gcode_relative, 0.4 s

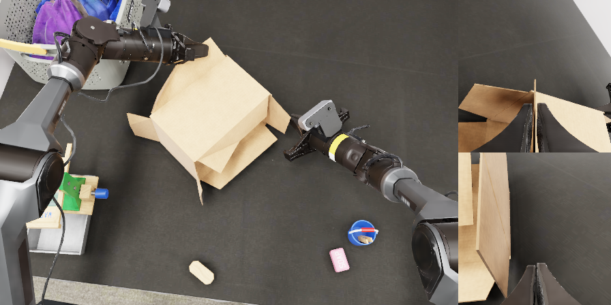R 481 -108 64, 60 60 -53, 70 -72 -1, 0. L 560 101 177, 37 -78 -50, -53 -63 57, 3. Camera 85 -12 854, 36 4 -93, 12 -99 0

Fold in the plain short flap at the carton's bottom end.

T1 G91 G1 X-29.0 Y26.5 Z-15.8 A0.1 B0.5 C0.0 S0.6
T2 G91 G1 X0.0 Y0.0 Z0.0 A0.0 B0.0 C0.0 S0.2
